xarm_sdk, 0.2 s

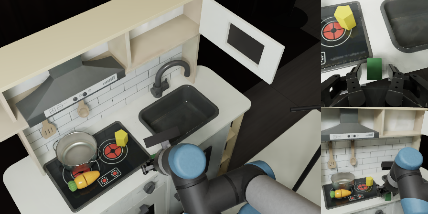R 324 57 29, 53 -12 -84, -23 -97 0, 50. Camera -91 380 914, 50 -40 -77, -62 -78 0
arm.set_servo_cartesian([324.2, 57.3, 28.7, -179.9, -32.7, -13.3])
arm.set_gripper_position(504)

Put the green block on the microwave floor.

arm.set_servo_cartesian([324.1, 57.2, 28.5, -179.9, -32.6, -13.3])
arm.set_gripper_position(106)
